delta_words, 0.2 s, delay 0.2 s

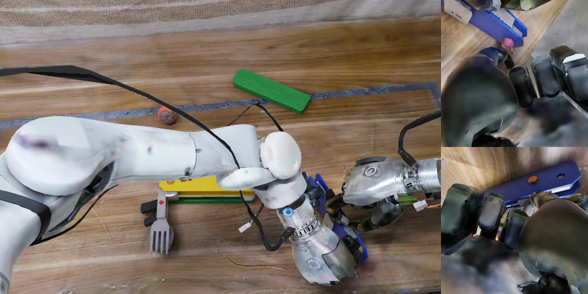R 233 821 396, -16 97 -19, 79 1 -61, 0, tips -3 -155 237, -5 -159 236, 5 -144 145, 30 -140 147, 46 -147 132. L 213 850 345, 62 69 38, 37 18 -91, 0, tips -38 162 223, -40 169 226, -22 150 141, 1 149 140, 15 160 128. Camera 881, 0 82 57, 100 0 0

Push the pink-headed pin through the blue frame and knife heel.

R down 4 near 3 tipaway 0t500500500l500500500 L right 4 down 4 tipaway 0
